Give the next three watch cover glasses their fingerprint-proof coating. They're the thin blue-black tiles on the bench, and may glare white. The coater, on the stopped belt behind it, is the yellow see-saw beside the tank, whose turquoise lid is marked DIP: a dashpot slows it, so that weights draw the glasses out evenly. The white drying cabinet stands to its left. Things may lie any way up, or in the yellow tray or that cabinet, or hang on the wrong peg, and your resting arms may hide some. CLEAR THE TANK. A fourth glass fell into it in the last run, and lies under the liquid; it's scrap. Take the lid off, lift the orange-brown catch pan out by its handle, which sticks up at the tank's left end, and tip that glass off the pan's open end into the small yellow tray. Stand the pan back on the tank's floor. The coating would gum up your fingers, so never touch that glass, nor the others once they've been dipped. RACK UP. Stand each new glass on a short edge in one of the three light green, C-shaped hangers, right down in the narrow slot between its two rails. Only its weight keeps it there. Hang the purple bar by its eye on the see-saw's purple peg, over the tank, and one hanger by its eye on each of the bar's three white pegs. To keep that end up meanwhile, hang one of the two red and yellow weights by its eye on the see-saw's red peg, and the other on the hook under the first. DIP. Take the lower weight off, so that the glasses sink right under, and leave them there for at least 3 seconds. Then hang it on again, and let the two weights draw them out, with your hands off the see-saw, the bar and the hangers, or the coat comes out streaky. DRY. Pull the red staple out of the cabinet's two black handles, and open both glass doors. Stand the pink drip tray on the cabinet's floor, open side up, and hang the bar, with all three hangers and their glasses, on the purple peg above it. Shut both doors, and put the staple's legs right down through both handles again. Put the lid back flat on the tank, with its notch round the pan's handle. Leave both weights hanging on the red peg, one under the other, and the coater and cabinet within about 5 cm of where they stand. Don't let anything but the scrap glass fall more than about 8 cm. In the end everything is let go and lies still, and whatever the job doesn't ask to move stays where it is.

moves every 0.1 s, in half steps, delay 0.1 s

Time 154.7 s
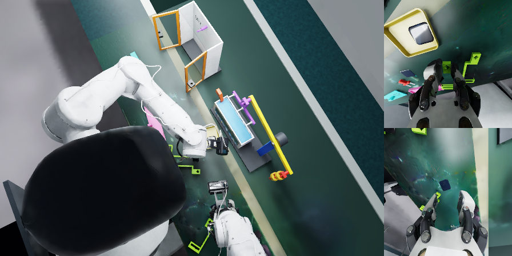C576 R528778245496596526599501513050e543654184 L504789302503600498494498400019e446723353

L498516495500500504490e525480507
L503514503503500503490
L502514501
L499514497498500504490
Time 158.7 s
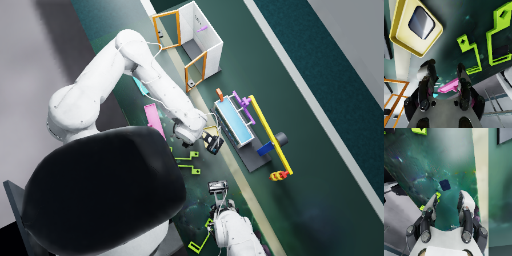C576 R528778245496596526599501513050e543654184 L499788316496600497444495417048e448702366

L485500544502538501500e485462519
L486500546502536501500
L484502545500536500500
L484502545500538500500
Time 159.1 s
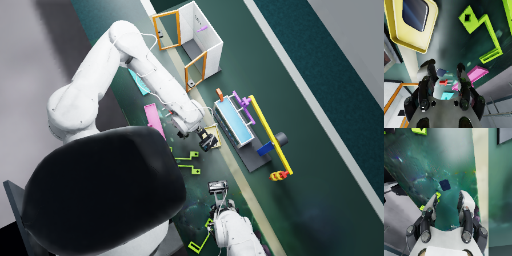C576 R528778245496596526599501513050e543654184 L497789324496600498423496436048e444697370

L485500544500536500500
L490500526500520500500
L490500522500518500500
L491500524500524500500
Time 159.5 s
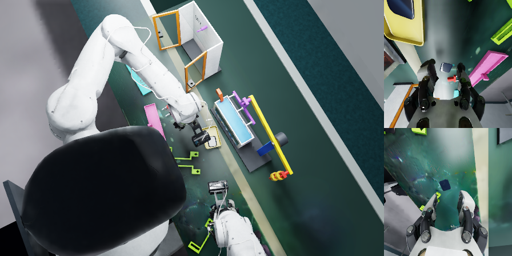C576 R528778245496596526599501513050e543654184 L495789331496600499411496455048e440693372

L489500528502520501500
L494500517500510500500
L494500513500510500500
L495500515500512500500
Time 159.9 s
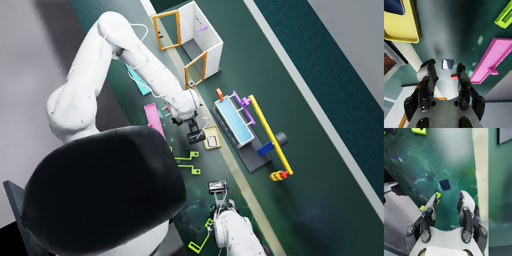C576 R528778245496596526599501513050e543654184 L494789334496600500406496467048e437691373

L494500517500512500500
L494500517500512500500
L494500517500512500500
L495500515500510500500
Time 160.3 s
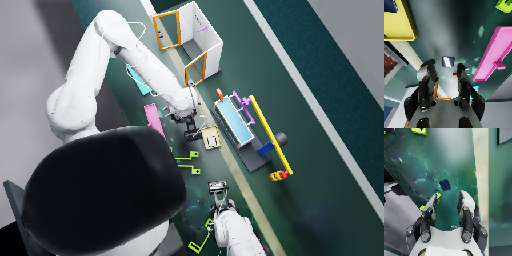C576 R528778245496596526599501513050e543654184 L493789337496600500403496476048e436690374

L495500511
L498500505
hold
hold
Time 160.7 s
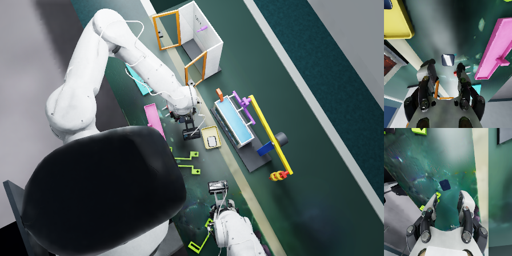C576 R528778245496596526599501513050e543654184 L492789338496600500402496479048e435690374

hold
L499506502501502503500
L498512499
L499514497500504500500
L497516497
L495518496
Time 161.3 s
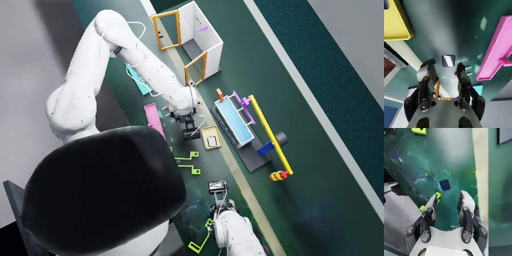C576 R528778245496596526599501513050e543654184 L493791338496600501402496481048e436690374

L496516494501502503500
L497516497
L499516497
L498516499
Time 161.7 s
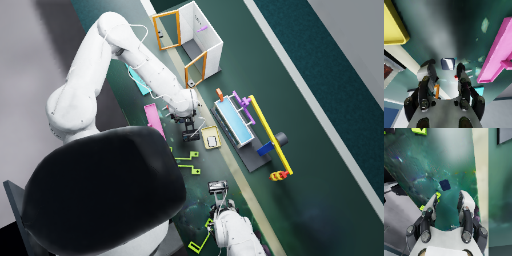C576 R528778245496596526599501513050e543654184 L492794338495600501402495482048e437692373

L499512497
L498508499
L498506499
L499506497
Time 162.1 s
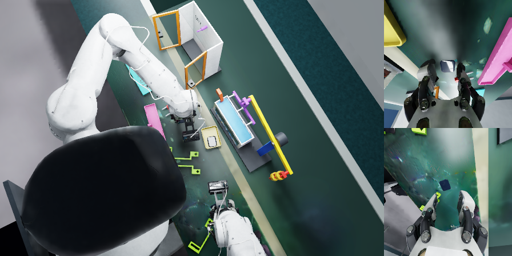C576 R528778245496596526599501513050e543654184 L492796338495600501402495482048e438693373

L499508497
L499508497
L498506499
L498506499
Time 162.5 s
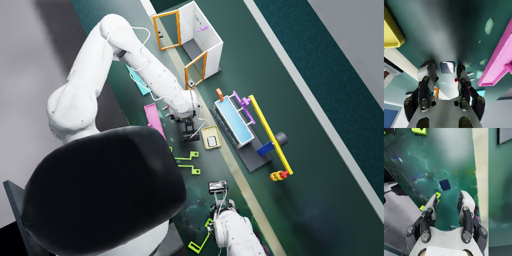C576 R528778245496596526599501513050e543654184 L492797338495600501402495482048e438693373

L498508499
L500500500
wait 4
L500504500499500497500
L500506500499500497494
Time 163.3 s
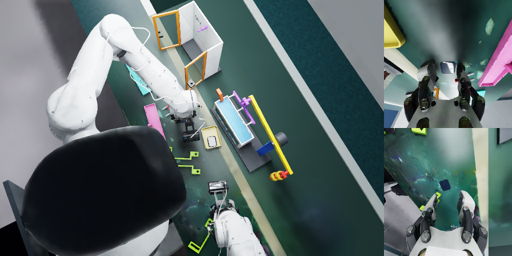C576 R528778245496596526599501513050e543654184 L493797338495600501402495482048e438693373

L498504499500500500494
L496504500499500502488
L496504500499500502488
L496502500499500502488
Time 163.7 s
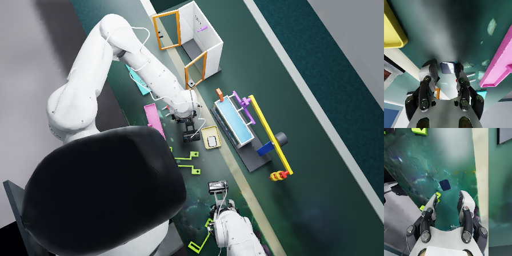C576 R528778245496596526599501513050e543654184 L493797338496600501402496482038e438693373

L494502499499500502488
L494504499500500500488
L494504499500500500494
L494502499499500502494
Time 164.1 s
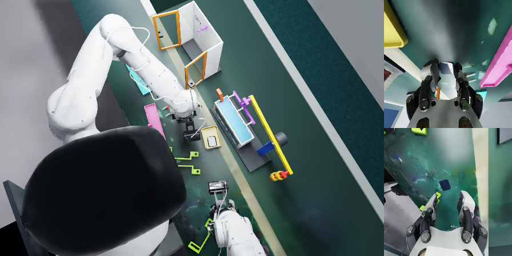C576 R528778245496596526599501513050e543654184 L493797338496600501402497482034e438693373

L494502499499500502494
L494504499499500502504
L494506499
L494506499
L500500500
hold
L500500500
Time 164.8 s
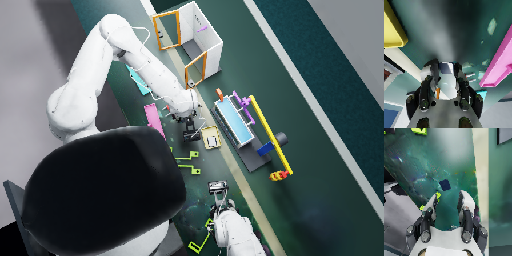C576 R528778245496596526599501513050e543654184 L493797338496600500402496482034e438693373

L498498499
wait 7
L501480494499492497500
L500462487499484497500
L505468476497474497500
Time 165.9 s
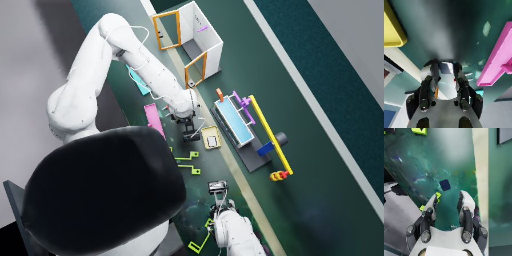C576 R528778245496596526599501513050e543654184 L492795337495600500403495478034e437693373

L506484468495468498500
L502492466493466497500
L501496463493464497500
L500496462495464498500
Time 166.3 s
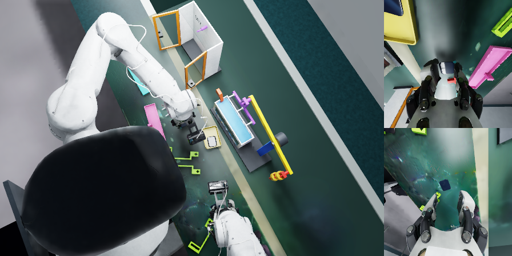C576 R528778245496596526599501513050e543654184 L492791331498600495410496456034e436693373

L499496464495464498500
L500494461495466498500
L500494462495466496500
L500494461494466495500
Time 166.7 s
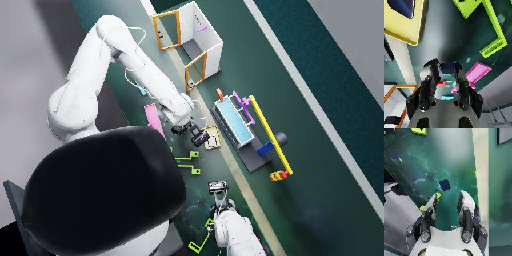C576 R528778245496596526599501513050e543654184 L491790325502600492425496434034e435695373

L498496462493464497500
L500496462495464496500e490528493
L500494461496464494500e491530491
L498494457494464495500
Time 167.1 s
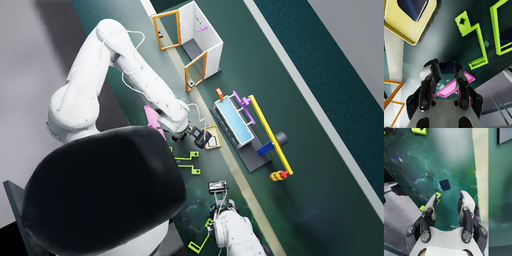C576 R528778245496596526599501513050e543654184 L490789319507599490446496416034e434699372

L499494458495466496500
L501494459496466494500
L499494458496466494500
L498496462496466494500
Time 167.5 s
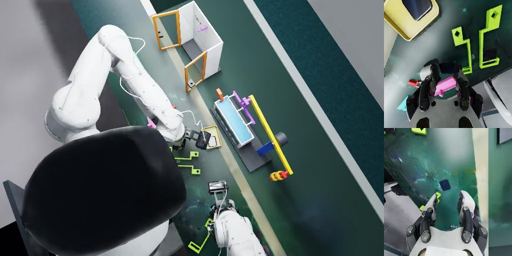C576 R528778245496596526599501513050e543654184 L489788311514599491470496405034e433704370

L501496465495470496500
L499496473497478497500
L500502480497486497500e490530484
L501508483497488497500e485532484
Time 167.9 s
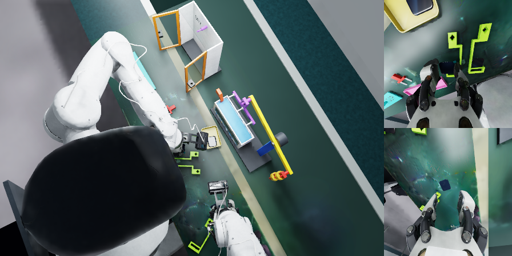C576 R528778245496596526599501513050e543654184 L488788306518598493488495401034e433709367

L498512486498486499500
L499510488501488498500
L501510489499490497500
L501510489499490497500e483528484
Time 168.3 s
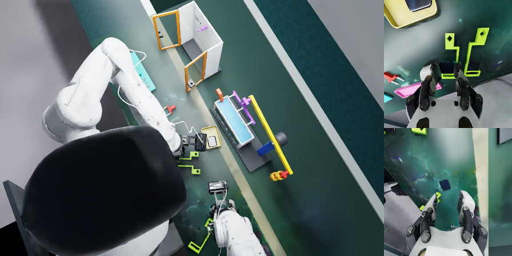C576 R528778245496596526599501513050e543654184 L487790303520598493496494400034e432714365

L500506496500494500500e484522486
L498502495
hold
hold
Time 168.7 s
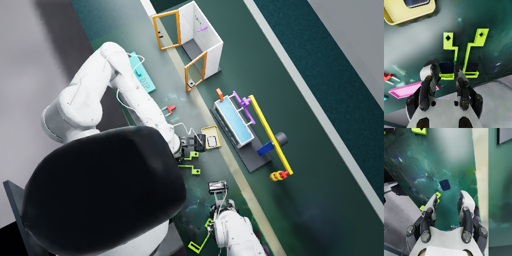C576 R528778245496596526599501513050e543654184 L487790302521598494500494400034e430717363

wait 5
L497512503
L491520505
L491516505
L489508504e473512492
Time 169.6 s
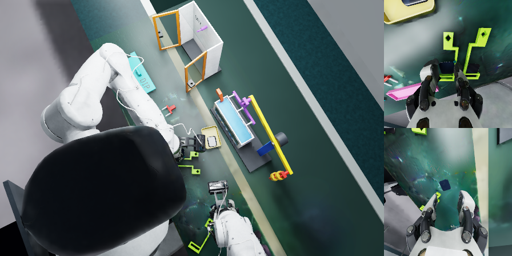C576 R528778245496596526599501513050e543654184 L487793302521598494500494400034e429718362

L488506501e468514492
L481506498
L483504499
L484502501
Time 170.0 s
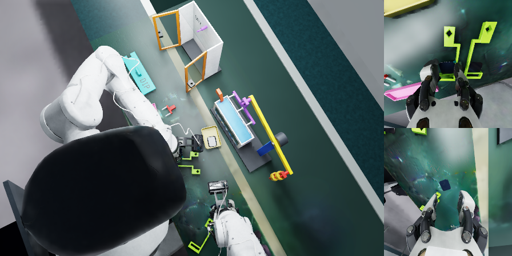C576 R528778245496596526599501513050e543654184 L484794302521598494500494400034e424720361

L482502501e470508493
L487502499e475508493
L492502498
hold
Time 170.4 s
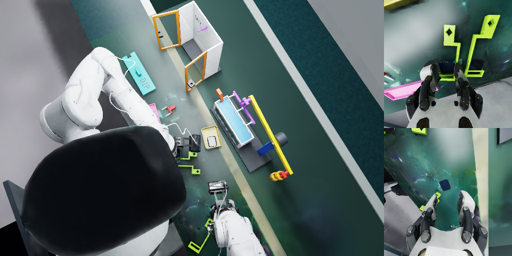C576 R528778245496596526599501513050e543654184 L482794302521598494500494400034e421721360

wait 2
L493502501
L487502499
L490502498
L496502500e486504496
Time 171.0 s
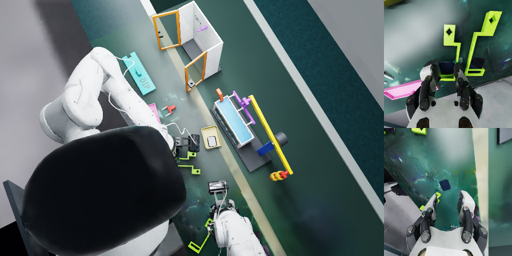C576 R528778245496596526599501513050e543654184 L481794302521598494500494400034e420721360

Le487504494
hold
hold
hold
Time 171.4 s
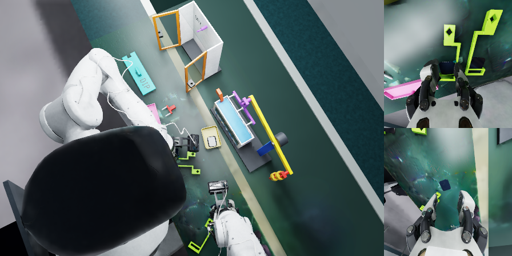C576 R528778245496596526599501513050e543654184 L481795302521598494500494400034e419721360

hold
L504498500
L512498499
L513498500
L514494502498502499500e492510490
L516490503497504501500e492510490
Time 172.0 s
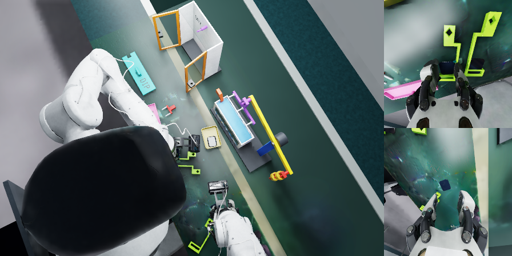C576 R528778245496596526599501513050e543654184 L482794302520598494499494400034e420722359

L511494501
L506498501
hold
hold
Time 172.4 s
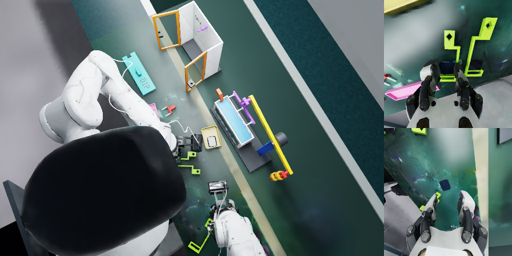C576 R528778245496596526599501513050e543654184 L484793303520598492498493400034e418723358

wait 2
L496500500
L489504499
L487504499
L485502500
L485502500e480506491
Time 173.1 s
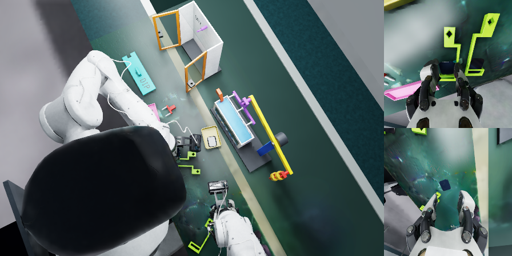C576 R528778245496596526599501513050e543654184 L482794303520598492498492400034e417723358

L485502500e476508489
L484502497
L486502498
L493502501
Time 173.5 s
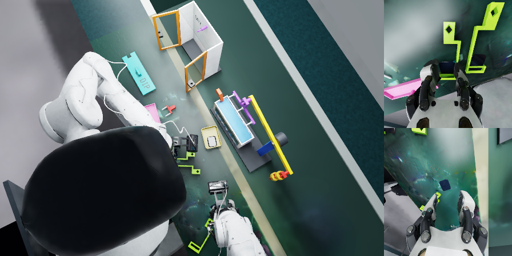C576 R528778245496596526599501513050e543654184 L479795302520598492498492400034e414723357

L498500499
hold
hold
L500500500502500501514
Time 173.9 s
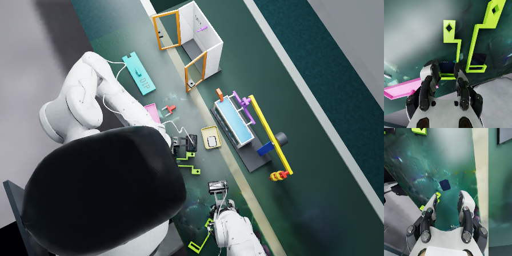C576 R528778245496596526599501513050e543654184 L479795302520598492498492400034e413723357

L500500500502500501510
L501498498500500500506
hold
hold
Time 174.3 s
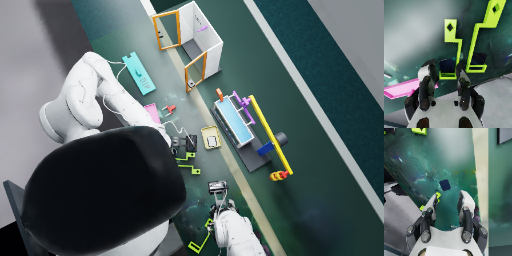C576 R528778245496596526599501513050e543654184 L479795302519598493498493400044e413723357

hold
L499480502502508501518
L497460501502516501518
L500470500502528501511
L499490502504536502500
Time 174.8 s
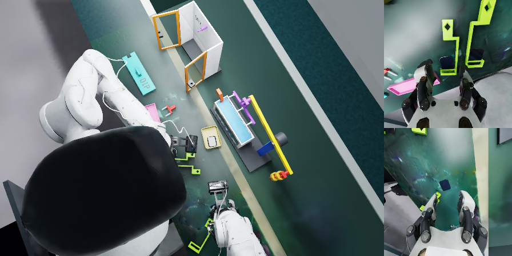C576 R528778245496596526599501513050e543654184 L479790302518598492490494401060e415721359

L497500503505538504500
L498502505506538505500
L498502505505538504500
L498502504505538502500
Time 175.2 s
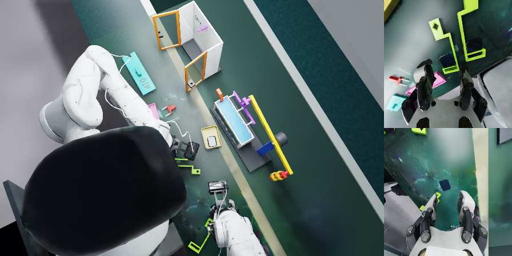C576 R528778245496596526599501513050e543654184 L479790302513599490463495407061e418719361

L498502505505536502500
L496502505505536504500
L497502503505538504500e532484512
L498502504505538504500e534482513
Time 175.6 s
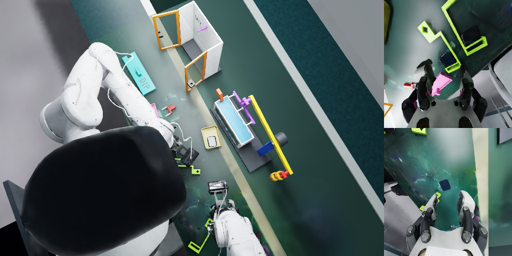C576 R528778245496596526599501513050e543654184 L479790302507599490439497421061e421717363

L500502504505538502500
L500502504505538502500
L497502503505538504500
L499502502505538504500
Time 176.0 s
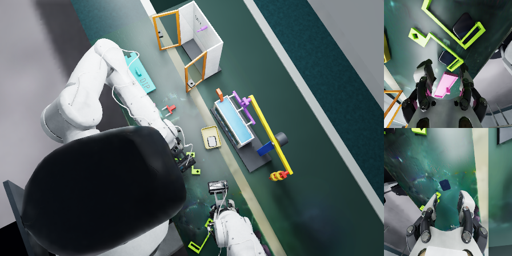C576 R528778245496596526599501513050e543654184 L479790303502600492419497441061e427714365

L499502502505538504500e537484506
L499502502505538502500e539480507
L500500504505540502500
L499500502505540504500
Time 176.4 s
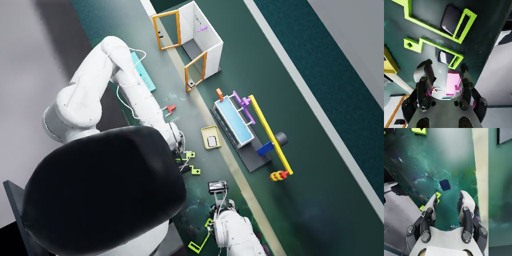C576 R528778245496596526599501513050e543654184 L479790302497600495406496466061e433712365

L499502502505538504500
L498502504505538502500
L498502504505538502500e537480501
L497502501505538504500e541478501
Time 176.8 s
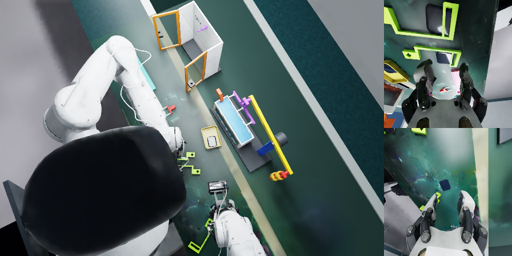C576 R528778245496596526599501513050e543654184 L479791302494600500400494494061e437711365

L501500503504522502500
hold
hold
hold
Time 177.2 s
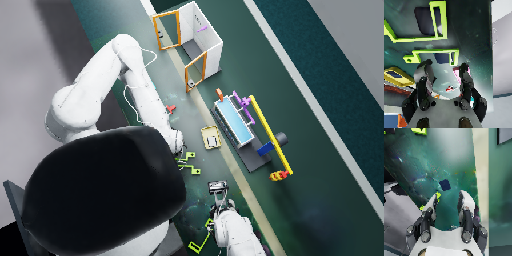C576 R528778245496596526599501513050e543654184 L479791301493600502400492506061e442708365

L501506498
L502512496
L500514496
L498516495e517496497
L498510495e519490498
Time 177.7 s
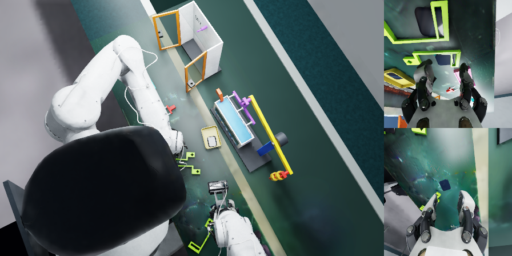C576 R528778245496596526599501513050e543654184 L479793301493600502400493506061e443709365

L502510501
L502512501
L500512500
L498508499
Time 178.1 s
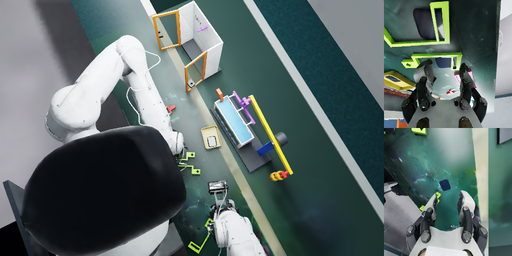C576 R528778245496596526599501513050e543654184 L479795301493600503400493506061e445708365

L496508498
L498508499e513492500
L497508497e515490500
L502504501
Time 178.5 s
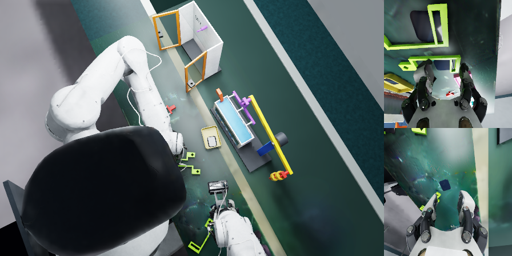C576 R528778245496596526599501513050e543654184 L479796300493600502400493506061e446708364

L500504500
L500506500
L500506500
L500506500
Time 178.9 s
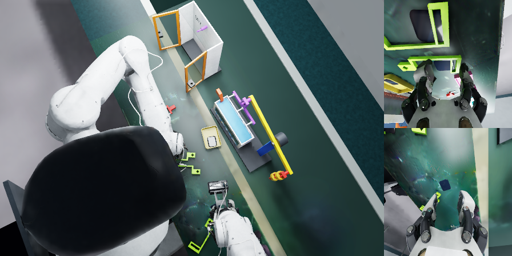C576 R528778245496596526599501513050e543654184 L479797300493600502400493507061e447708364

L500500500
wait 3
L500502500500500500494
L500502500500500500494
L500500500500500500488
L497500501500500500488
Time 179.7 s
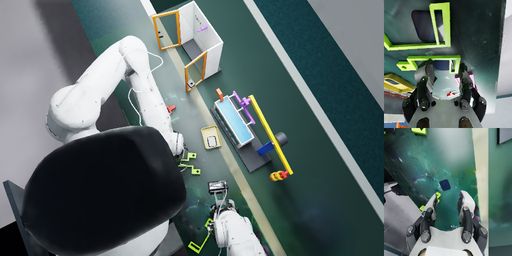C576 R528778245496596526599501513050e543654184 L480797300493600502400493507055e447708364

L497502501500500500488
L498502499500500500488
L496502498500500500494
L496502500500500500494
